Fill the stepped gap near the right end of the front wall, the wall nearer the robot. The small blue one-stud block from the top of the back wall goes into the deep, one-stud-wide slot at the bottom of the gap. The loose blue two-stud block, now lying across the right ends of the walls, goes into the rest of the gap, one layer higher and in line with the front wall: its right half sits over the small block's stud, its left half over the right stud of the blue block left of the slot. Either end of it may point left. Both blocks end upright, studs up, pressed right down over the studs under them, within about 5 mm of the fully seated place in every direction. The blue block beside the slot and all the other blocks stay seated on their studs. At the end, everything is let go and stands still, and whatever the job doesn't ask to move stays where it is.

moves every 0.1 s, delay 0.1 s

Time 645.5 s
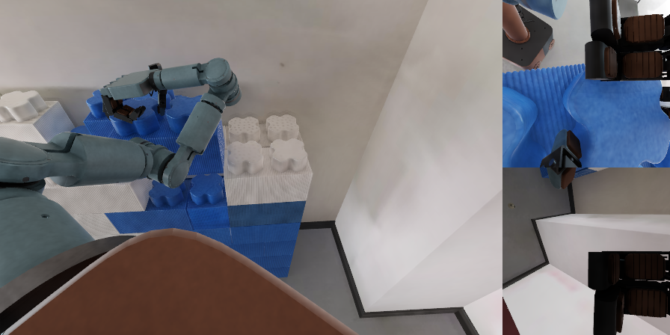C545 R621628265526587543441549436145e641588176 L422591397511599501404511476107e453595345 E536545

L500502500
L499502501
L499502501
L500502500
L500502500
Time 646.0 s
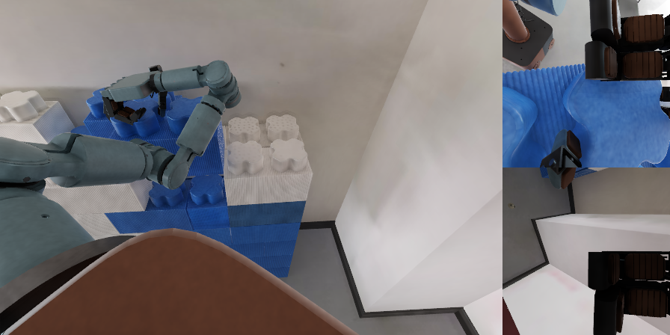C545 R621628265526587543441549436145e641588176 L422592398511599501404511476107e452595345 E536545

L500502501
L500501501
L499501500
L499502500
L500502501
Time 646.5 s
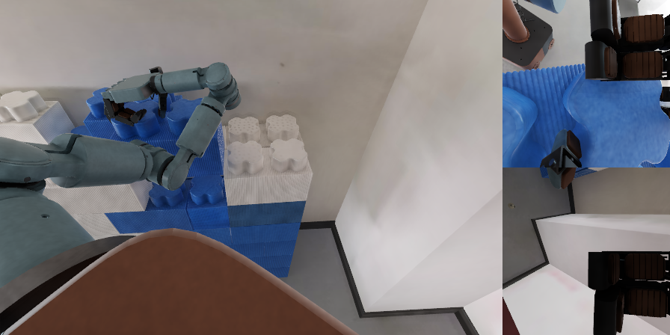C545 R621628265526587543441549436145e641588176 L422593398511599501404511476107e452596345 E536545

hold
hold
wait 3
L499506500
L498512500
L498513500
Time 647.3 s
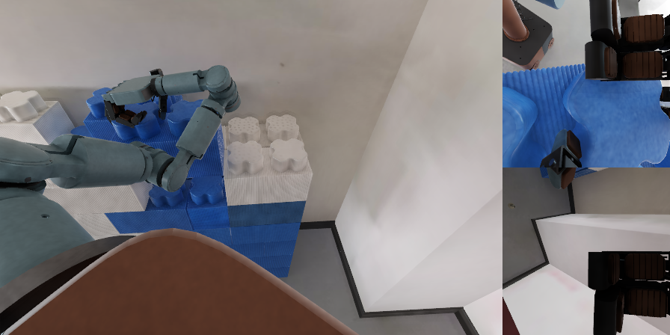C545 R621628265526587543441549436145e641588176 L421595398511599501404511476107e452597344 E536545

L499513501
L499514500
L499514500
L499513501
L499511500
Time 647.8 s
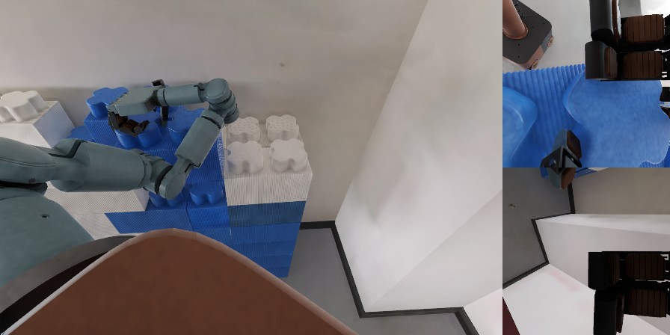C545 R621628265526587543441549436145e641588176 L420603399511599501404511475107e450601342 E536545

L499512500
L499513500
L500513500
L500513500
L500514500
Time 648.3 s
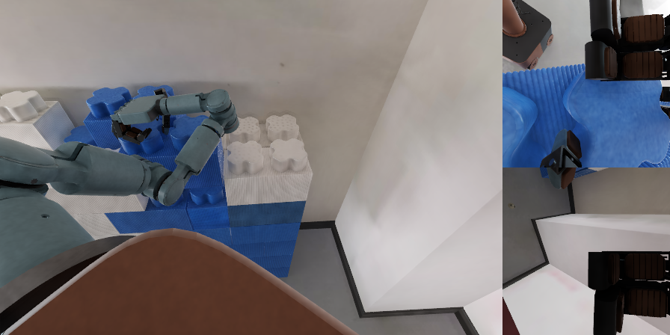C545 R621628265526587543441549436145e641588176 L420610399511599501404511475107e449604340 E536545

L500514500
L500513500
L500512500
L500512500
L500513501
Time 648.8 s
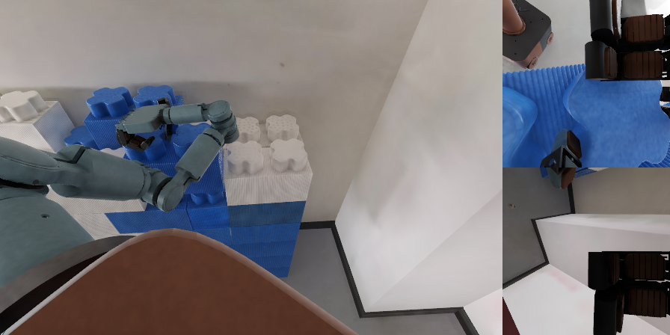C545 R621628265526587543441549436145e641588176 L420617399511599501404511475107e449606337 E536545

L500513501
L500513500
L500513500
L500514501
L500513500
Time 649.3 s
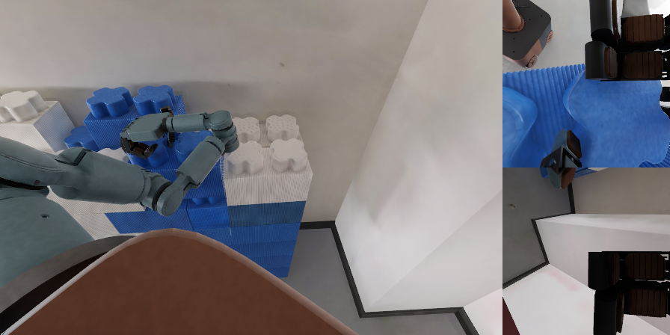C545 R621628265526587543441549436145e641588176 L420624400511599502404511475107e449608336 E536545

L500511500
L500511500
L500510500
L500509500
L500508500
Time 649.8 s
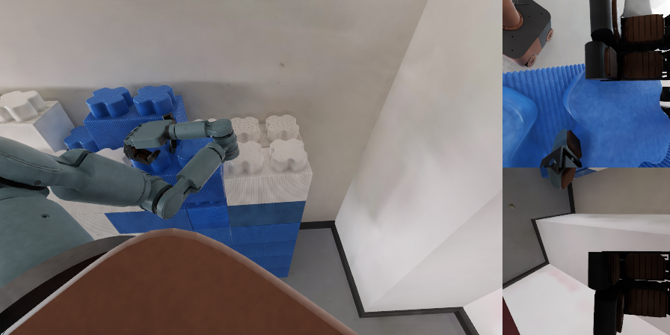C545 R621628265526587543441549436145e641588176 L420630400511599501404511475107e449609334 E536545

L500507500
L500506500
L500506500
L500505500
L500504500
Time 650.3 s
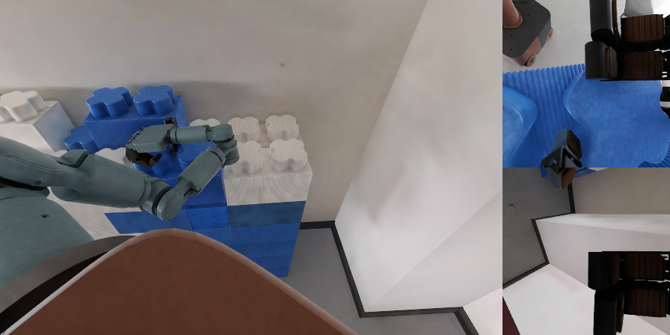C545 R621628265526587543441549436145e641588176 L420634400511599501404511475107e449609334 E536545

L500504500
L500504500
L500503500
L500503500
L500503500
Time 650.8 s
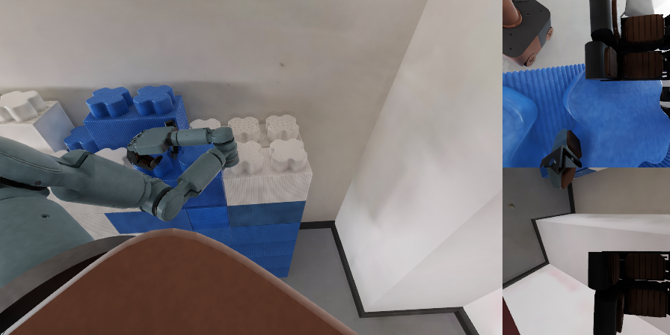C545 R621628265526587543441549436145e641588176 L420636400511599501404511475107e449609333 E536545

L500502500
L500502500
L500502500
L500502499
L500502500
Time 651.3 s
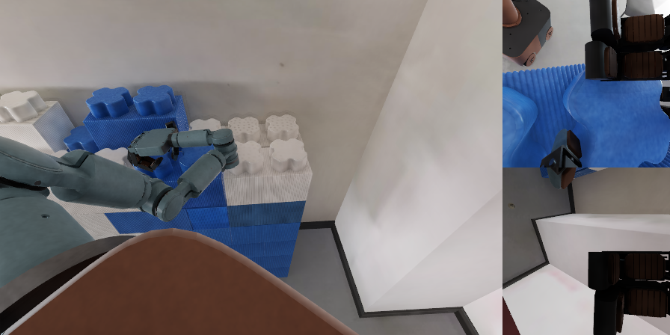C545 R621628265526587543441549436145e641588176 L420638400511599501404511475107e449609333 E536545

L500502500
L500502500
L500502500
L500502500
L500502500
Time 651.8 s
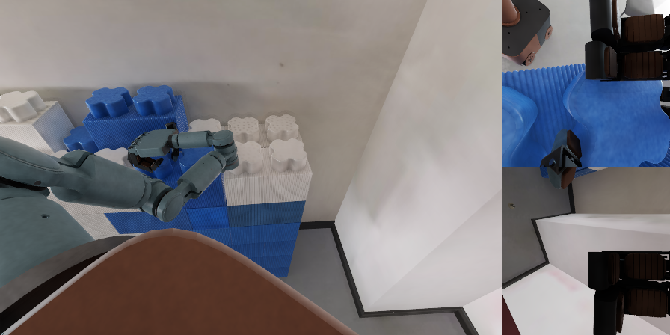C545 R621628265526587543441549436145e641588176 L420638401510599502404510475107e449609333 E536545

L500502499
hold
hold
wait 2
L500501500500499500521
L500501500500499500521
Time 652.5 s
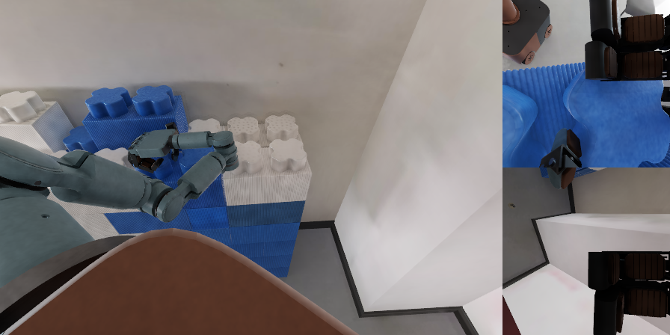C545 R621628265526587543441549436145e641588176 L420639401510599503404511475106e449610333 E536545

L500500499499500500518
hold
hold
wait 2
L500494500
L500488499
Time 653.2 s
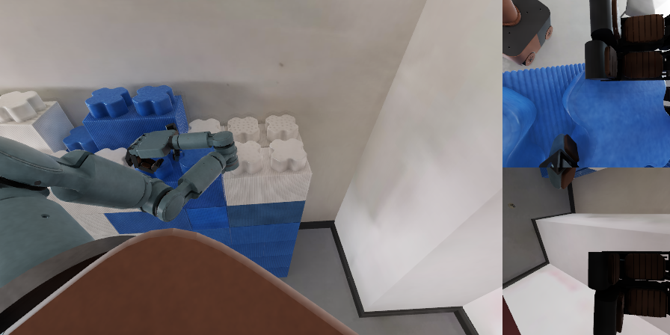C545 R621628265526587543441549436145e641588176 L420639400510599501404510475118e449609333 E536545

L500486500
L501485500
L501485499
L500487500
L500487498
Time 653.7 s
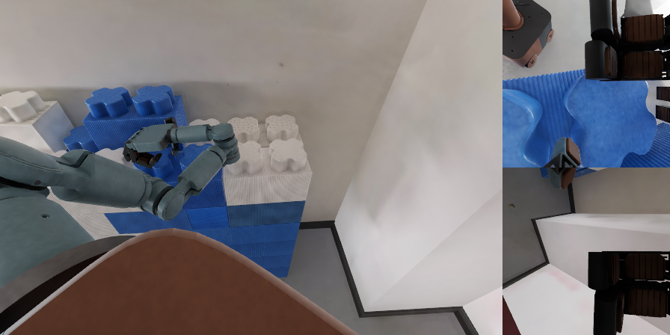C545 R621628265526587543441549436145e641588176 L420633400511599500404511475119e449609334 E536545

L500487496
L500487495
L500487495
L500487496
L500487496
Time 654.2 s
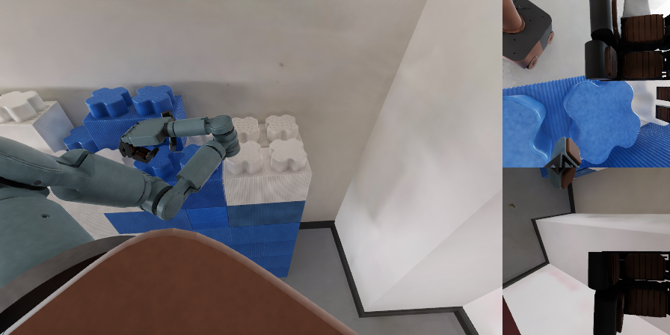C545 R621628265526587543441549436145e641588176 L420626397511599501404511475119e449609334 E536545

L500487495
L501488495
L501488495
L500487495
L500487495
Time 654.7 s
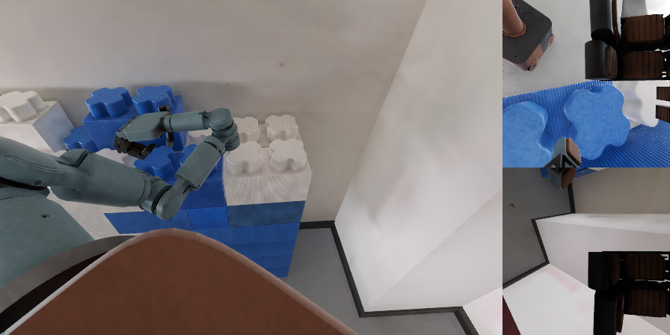C545 R621628265526587543441549436145e641588176 L421620395511599500404511475119e449609334 E536545

L500487495
L500493497
hold
hold
hold
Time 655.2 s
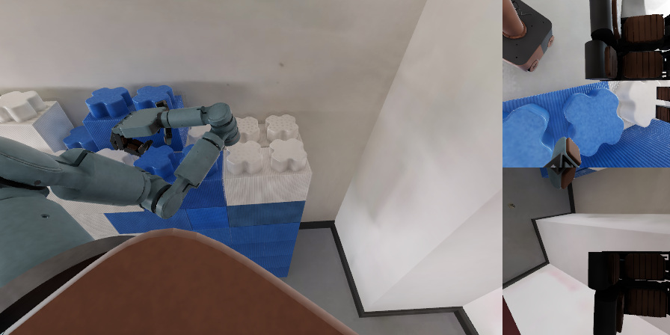C545 R621628265526587543441549436145e641588176 L421615393511599501404511475119e448609335 E536545

hold
hold
hold
hold
hold
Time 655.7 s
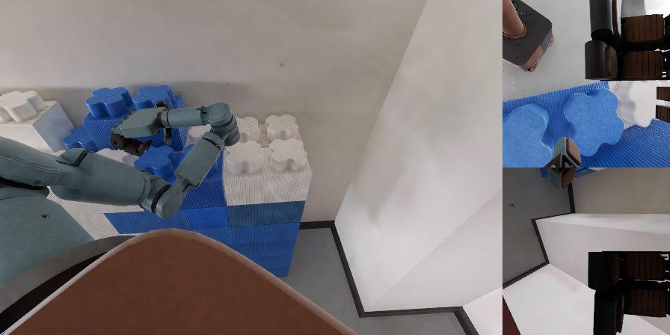C545 R621628265526587543441549436145e641588176 L421615393511599501404511475119e448609335 E536545

hold
hold
hold
hold
hold
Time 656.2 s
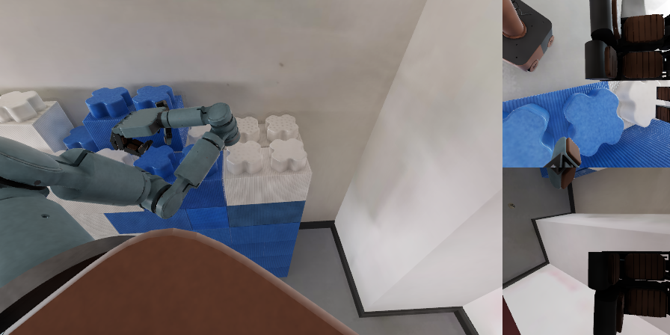C545 R621628265526587543441549436145e641588176 L421615393511599501404511475119e448609335 E536545

done
